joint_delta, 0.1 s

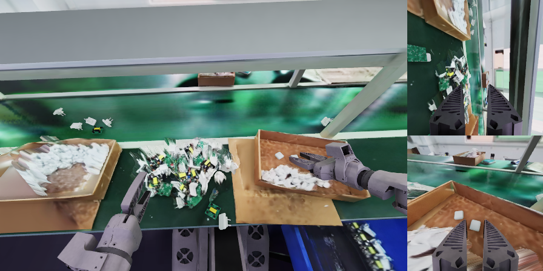R joints -99 -62 5 -114 58 -45 5, 553 -325 30, 67 26 -70, 36 -93 0, 50. L joints 152 -15 -16 -162 -99 21 24, 365 260 183, 93 -3 -36, 36 -5 93, 74. Camera 212 67 646, 60 3 -80, 2 -100 -2

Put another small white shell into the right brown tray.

R471490551477522479499506 L508611429529475523437503
